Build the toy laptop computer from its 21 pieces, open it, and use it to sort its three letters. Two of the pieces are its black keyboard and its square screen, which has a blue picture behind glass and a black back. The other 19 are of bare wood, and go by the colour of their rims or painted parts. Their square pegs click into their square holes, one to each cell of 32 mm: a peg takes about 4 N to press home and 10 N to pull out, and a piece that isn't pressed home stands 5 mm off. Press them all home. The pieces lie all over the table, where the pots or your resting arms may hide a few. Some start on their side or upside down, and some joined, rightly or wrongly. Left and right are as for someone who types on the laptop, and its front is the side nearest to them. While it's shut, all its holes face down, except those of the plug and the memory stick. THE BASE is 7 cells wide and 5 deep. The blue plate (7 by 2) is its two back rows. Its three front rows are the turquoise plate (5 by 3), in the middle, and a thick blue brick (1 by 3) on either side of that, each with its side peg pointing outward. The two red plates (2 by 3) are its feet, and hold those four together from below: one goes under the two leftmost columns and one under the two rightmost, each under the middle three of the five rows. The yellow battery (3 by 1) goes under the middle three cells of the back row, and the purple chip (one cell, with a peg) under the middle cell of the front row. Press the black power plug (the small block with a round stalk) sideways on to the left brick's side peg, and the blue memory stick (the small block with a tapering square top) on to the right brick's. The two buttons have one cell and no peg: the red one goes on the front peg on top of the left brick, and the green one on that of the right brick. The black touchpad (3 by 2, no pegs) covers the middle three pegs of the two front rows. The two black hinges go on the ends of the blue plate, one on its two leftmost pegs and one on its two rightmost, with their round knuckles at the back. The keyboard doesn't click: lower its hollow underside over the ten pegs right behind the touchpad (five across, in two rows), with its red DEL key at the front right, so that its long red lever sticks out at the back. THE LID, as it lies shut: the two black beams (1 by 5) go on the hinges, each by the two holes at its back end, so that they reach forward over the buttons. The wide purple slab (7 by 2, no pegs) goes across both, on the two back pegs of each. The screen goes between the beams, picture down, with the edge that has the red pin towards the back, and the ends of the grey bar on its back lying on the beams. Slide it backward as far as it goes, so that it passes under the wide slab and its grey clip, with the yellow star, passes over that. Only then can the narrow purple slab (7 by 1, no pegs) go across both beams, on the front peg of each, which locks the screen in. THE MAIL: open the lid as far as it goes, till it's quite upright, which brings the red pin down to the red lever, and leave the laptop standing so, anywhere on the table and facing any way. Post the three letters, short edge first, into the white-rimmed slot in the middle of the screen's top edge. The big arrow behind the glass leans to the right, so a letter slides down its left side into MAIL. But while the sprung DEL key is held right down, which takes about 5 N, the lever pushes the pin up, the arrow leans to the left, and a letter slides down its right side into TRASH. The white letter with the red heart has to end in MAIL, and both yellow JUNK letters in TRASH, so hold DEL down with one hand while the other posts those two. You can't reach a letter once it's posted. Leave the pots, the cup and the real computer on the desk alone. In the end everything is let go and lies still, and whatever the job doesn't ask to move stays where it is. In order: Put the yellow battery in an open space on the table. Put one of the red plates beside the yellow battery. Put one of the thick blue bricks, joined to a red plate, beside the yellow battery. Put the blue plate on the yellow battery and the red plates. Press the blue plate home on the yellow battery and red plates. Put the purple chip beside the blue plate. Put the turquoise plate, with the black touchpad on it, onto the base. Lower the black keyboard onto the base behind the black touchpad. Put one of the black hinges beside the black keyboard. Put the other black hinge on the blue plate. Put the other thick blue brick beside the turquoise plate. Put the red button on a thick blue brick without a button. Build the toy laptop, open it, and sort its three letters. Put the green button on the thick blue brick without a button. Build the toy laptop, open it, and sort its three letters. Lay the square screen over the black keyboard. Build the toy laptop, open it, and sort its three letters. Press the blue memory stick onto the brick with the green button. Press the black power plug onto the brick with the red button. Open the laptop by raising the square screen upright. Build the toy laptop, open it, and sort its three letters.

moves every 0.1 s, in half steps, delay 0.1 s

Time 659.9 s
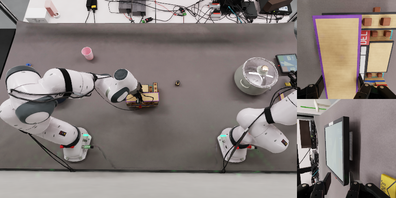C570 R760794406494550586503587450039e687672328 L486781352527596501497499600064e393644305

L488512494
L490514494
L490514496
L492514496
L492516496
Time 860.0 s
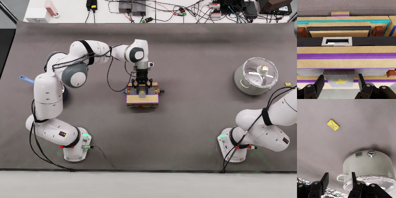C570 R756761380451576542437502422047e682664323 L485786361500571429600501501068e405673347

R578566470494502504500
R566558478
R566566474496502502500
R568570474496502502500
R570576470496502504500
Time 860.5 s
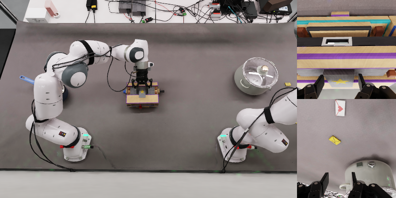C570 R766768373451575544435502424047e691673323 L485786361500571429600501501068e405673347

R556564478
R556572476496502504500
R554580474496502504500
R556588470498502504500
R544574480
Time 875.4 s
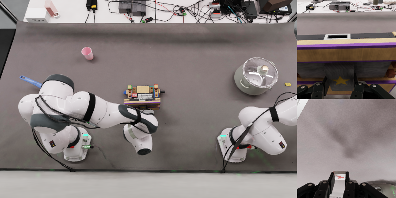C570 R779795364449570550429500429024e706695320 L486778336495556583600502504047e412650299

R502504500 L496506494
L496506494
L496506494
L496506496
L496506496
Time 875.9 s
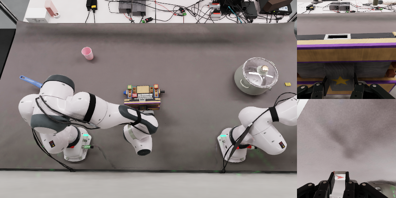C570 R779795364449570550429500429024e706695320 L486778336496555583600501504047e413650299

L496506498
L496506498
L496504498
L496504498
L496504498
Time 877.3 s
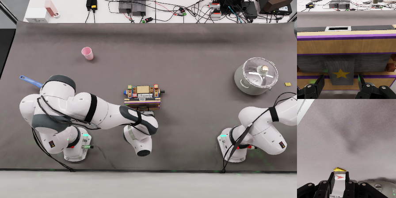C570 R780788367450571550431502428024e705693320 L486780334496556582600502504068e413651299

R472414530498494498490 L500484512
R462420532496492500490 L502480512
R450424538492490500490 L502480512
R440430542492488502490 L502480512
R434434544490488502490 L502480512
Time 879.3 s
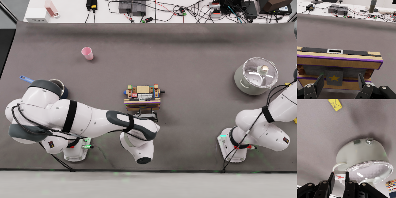C570 R744755400438577517457484411024e685676335 L491757326500556583599490506069e400644290

R428476524492486500490 L496408516
R424476524492486498490 L500422524490502496500
R420478522492486498490 L502436530482502498500
R412476524490482498490 L504442536476502498500
R424480518494486500490 L502448536482502498500
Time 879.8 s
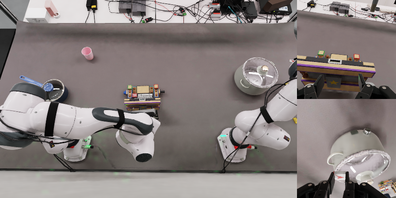C570 R731751407438578505466479408024e679674338 L492748326501563577599488509069e391642286

R420480518494484498490 L506450538480502496460
R416482516492484498490 L508454534478502494460
R406482518490482498490 L510456536474502492460
R422484512494486498490 L508458536480502494460
R418486512494484496490 L506458540480502494468
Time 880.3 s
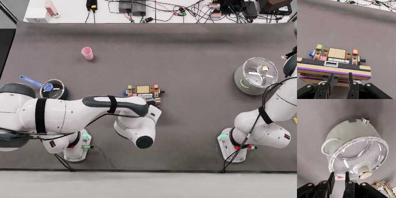C570 R718749413439579494475473407024e672672341 L495744331503575566598486513026e386641285

R414486508494482496490 L506460538478502492475
R402484510492480494490 L508462540474502492492
R418486506494484496490 L506462536482502492500
R414488506494482494490 L504462540482502492500
R412490504494482494490 L504464538480500492500
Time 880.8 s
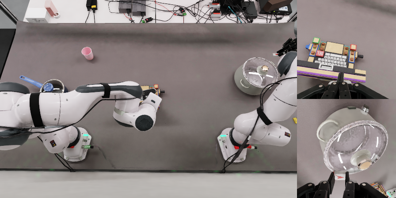C570 R704747417444581483484469406024e665670343 L497742335506585553597483517000e383640286

R404490504494478494490 L504466540476500490500
R422492500496484494490 L502466538482502492500
R418492500496482494490 L500466540482502492500
R414492498496480492490 L498468538480500490500
R404492498496478490490 L498468540476500488500
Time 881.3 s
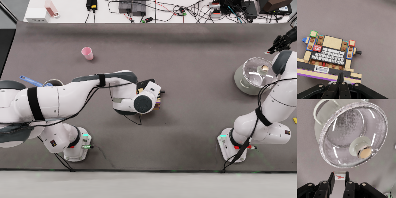C570 R690746419449582472494465407024e658667344 L499741339509592538595481523000e383640288

R422494498498482492490 L496470538482502492500
R418494498498482490490 L492472540482502492500
R418496496500480490490 L492474538480500490500
R408498496500478488490e462462470 L492476538476500490500
R426498496502482490490 L492476536482500492500
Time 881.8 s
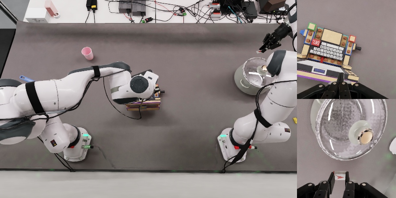C570 R676744421458583463503460408024e651665344 L499741344513596523593480530000e382640290

R422498496502480490490 L490480538482500492500
R418496494504478488490 L490486536478500492500
R410496492504476486490 L488490538474500490500
R426498492504480488490 L490490534482500494500
R422498490504478488490 L488496536480500494500
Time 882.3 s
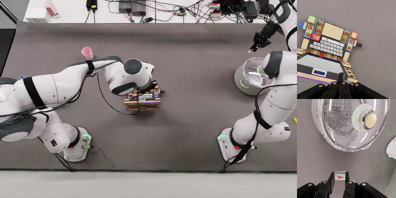C570 R661744422469584457512458410024e645662343 L496740349519598508591479537000e382640292

R420498490504478488490 L486502530476500494500
R410498490506474486490 L482506532470500494500
R430498490506480488490 L484502530478502498500
R424498488506478488490 L480506532478502498500
R422496486508476488490 L480510526474502496500
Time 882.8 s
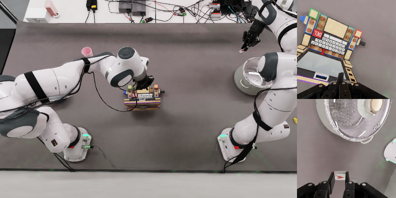C570 R647743422481586453520456412024e638660341 L493743353522597495588482544000e383640295

R412496486508474486490 L476516526468500494500
R430498486508478490490 L480510524476502496500
R426496484508478488490 L476514526476502496500
R424496484510476488490 L474518520472502496500
R414496484510472486490 L468524520468502494500
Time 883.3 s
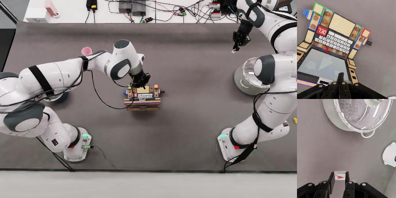C570 R634742421493587452528455415024e632658338 L489748355525594479586488550000e385641299

R432496484510478490490 L474516520476504494500
R428496484510476488490 L470524520474504494500
R426496482512474488490 L468530514472502494500
R416496482514472488490 L462538512466502494500
R432496482512478490490 L472528514474504494500
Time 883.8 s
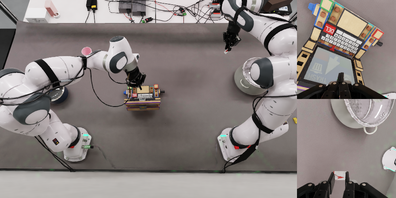C570 R620741420506589455535455418024e626656336 L482756357528589463584496554000e389643305

R428494480512476490490 L470536514474504494500
R426494480514474490490 L470542510472504492500
R416494480514472490490 L464550506468504490500
R434496482512476492490 L472536508476504492500
R430496478514476492490 L474540508478504490500
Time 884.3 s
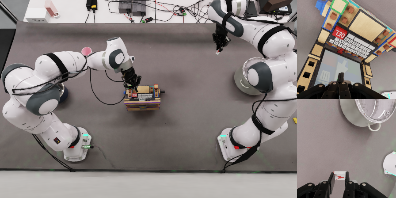C570 R605739418518590460543456421024e621655332 L475767357530580449583504555000e393646312

R428496478516474492490 L478540506478506490500
R416494476516472490490 L474546502476506488500
R434494478514476492490 L480532504482506488500
R430492476514474492490 L488530510488504486500
R428494476516474494490 L494526512492506486500
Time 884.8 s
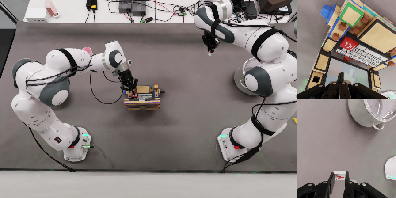C570 R592738415528590467550457424024e617654329 L470777357532573440583509555000e398650320

R418492474518470492490 L498526512494506484500
R436494476516476494490 L498514512494506486500
R430494472516474494490 L502508514498504486500
R428494470516472496490 L506502518500504486500
R418492468518470496490 L510500518502504486500
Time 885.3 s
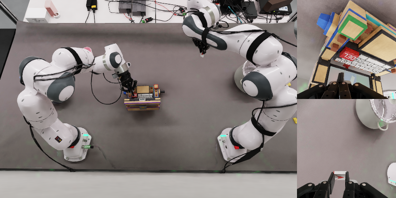C570 R579737412536591477557460428024e613654326 L470783357534570438584507554000e400653325

R438494472516476496490 L508496518504504488500
R434492468516474496490 L508494518504504488500
R436492470518474496490 L506494518504504490500
R434492470518474498490 L506492518504504490500
R436492468516474498490 L506494516504502490500
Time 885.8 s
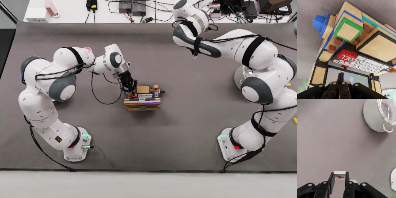C570 R566736408541590489564462433024e609653323 L470783358535570438584505554000e400653325

R446492472516476498490 L506494516504502490500
R456492478514480500490 L504494514504502490500
R464494484514482500490 L502494514504504492500
R470494486512484500490 L502492512504504492500
R474496488512484502490 L502492512502504492500
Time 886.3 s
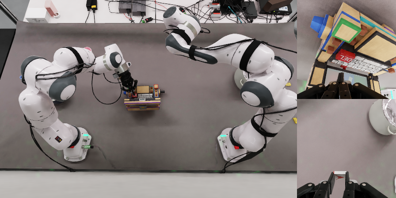C570 R558735405544590497568465436024e607653321 L471784358536570438584504554000e400653326

R474496488512484502490 L502492512502504492500
R476496486512486502490 L502492512502504492500
R476494486510486500490 L502492512502504492500
R478494484510486500490 L502492512504504492500
R482494486508488502490 L502492510502502494500
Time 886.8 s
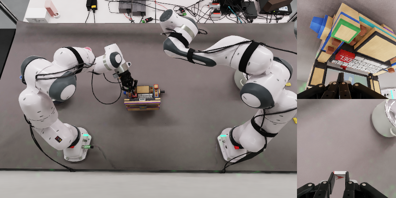C570 R554735405544590502570466437024e606653320 L471783359537570438585503553000e400653326

R488496488508490502490 L504494506
R492496492506490502490 L504494502
R494496492506490502490 L504494500
R492498492506490502490 L504494500
R492498492506490502490 L504496500
R492498490506490502490 L504496500
R492498490506490502490 L502496500
R492498490506490502490 L502496500
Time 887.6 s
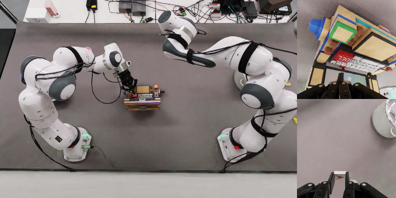C570 R554735404545589503571467438024e606653319 L471783360537570439585502553000e400653326

R492498490506490502490 L502496500
R492498490506490502490 L502496500
R496498488504492502490
R500498490
R504500494
R504502500
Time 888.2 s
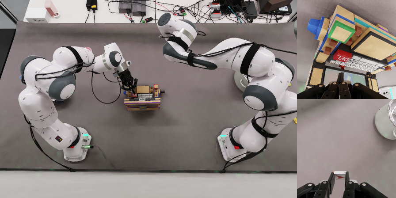C570 R552734403544590507573469440024e607652317 L471783360538570439585501553000e400653326

R504504502
R502504502
R502504502
R502504502
R502504502
R502504502
R502502502
R502502502
R502502502
R478500486504492500490
R452500470506486498490
R432498452510478498490
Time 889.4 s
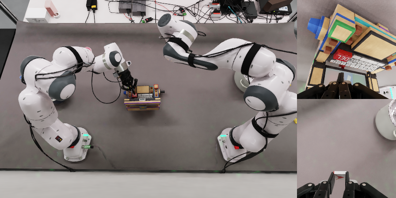C570 R550734402543590509575470441024e607651316 L471783360538569438585501553000e400653326

R438496452508482498490
R436494452512480498490
R436492454512480498490
R432494454514478500490
R444496460512482500490
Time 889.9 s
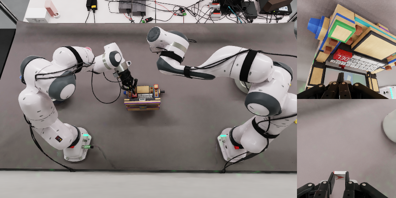C570 R537733393542588522582473450024e605650312 L471783360538569438585501553000e400653326

R442496458512482500490
R442494456514480500490
R434494450514478500490
R450496460512482500490
R450496454512482502490
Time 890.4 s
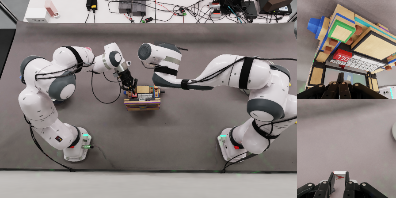C570 R524732383538586535589477460024e604650308 L471783360538569438585501553000e400653326

R448496454512482502490
R442496446514480502490
R438496438514478502490
R438498432514478504490
R440498432514478504490
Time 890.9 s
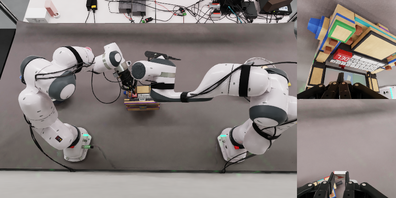C570 R512731372531583547594482471024e603649304 L471783360538569438585501553000e400653326

R444500432514478504490
R446502432514478504490
R448504432514478504490
R450508430514478506490
R452512428514478506490
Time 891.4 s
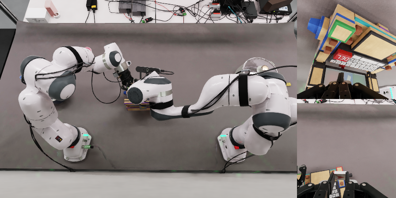C570 R500732358520579559598487485024e602649299 L471783360538569438585501553000e400653326

R456514432512480506490
R460518436512482506490
R462520444510484506490
R466522454508486506490
R478518472506490504490
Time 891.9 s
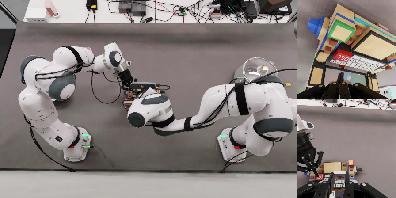C570 R492735344508574566600492497024e601648296 L471783360538569438585501553000e400653326

R480518480504494504490
R482518486504496504490
R480518488504496504490
R482520488
R484518492502498502490
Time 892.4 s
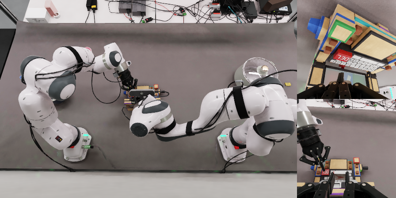C570 R489737340502573569600495502024e601648295 L471783360538569438585501553000e400653326

R482520494502498502490
R480520498502498504490
R478522498
R482518500
R482514502500502504490
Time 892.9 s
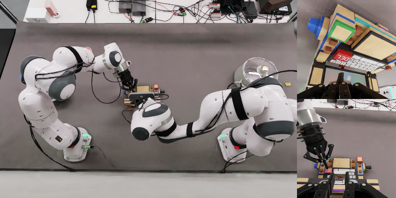C570 R488739338500572570600497504024e601649294 L471783360538569438585501553000e400653326

R482510504
R484510504
R486510506
R488510506
R488510506
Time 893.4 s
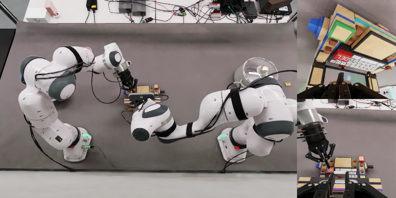C570 R487740338498571570600498504024e600649295 L471783360538569438585501553000e400653326

R488510506
R488510506
R488510506
R488508506
R488504504
R490500504
R494496504
R498496504
